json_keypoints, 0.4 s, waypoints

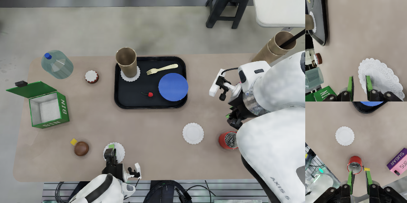R 427 -270 276, -1 1 -100, 86 -51 -1, 28. L 318 168 25, 75 14 -65, -64 -12 -76, 26. Camera 314 -17 875, 25 1 -97, -1 -100 -1
{"right": {"points": [428.5, -270.7, 396.4, 406.7, -257.4, 276.7, 448.2, -282.3, 276.1]}, "left": {"points": [228.1, 150.7, 102.4, 303.3, 165.0, 7.2, 332.8, 170.4, 42.5]}}

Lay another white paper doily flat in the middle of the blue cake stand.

{"right": {"points": [428.4, -270.6, 396.4, 406.5, -257.5, 276.7, 448.1, -282.3, 276.1]}, "left": {"points": [217.3, 148.4, 98.5, 293.1, 162.8, 3.7, 322.2, 168.3, 39.0]}}
